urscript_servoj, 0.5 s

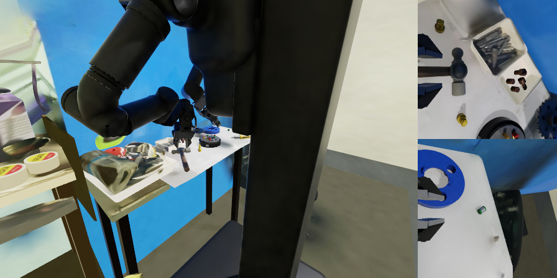R joints 88 -163 -34 -94 70 -72 36, 310 -347 72, 5 -67 -74, -97 14 -20, 26. L joints -15 40 -68 -129 74 47 66, 220 15 69, 44 -24 -86, -57 -82 -6, 35. Camera -402 537 393, 62 -70 -35, -75 -66 0
servoj([1.5385, -2.8491, -0.5993, -1.6336, 1.2177, -1.2600, 0.6259]) # right
rq_move(193) # right
servoj([-0.2687, 0.6943, -1.1898, -2.2539, 1.2920, 0.8214, 1.1486]) # left
rq_move(171) # left

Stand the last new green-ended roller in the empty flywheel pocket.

servoj([1.5709, -2.8625, -0.5268, -1.6862, 1.3477, -1.3011, 0.6113]) # right
rq_move(190) # right
rq_move(170) # left
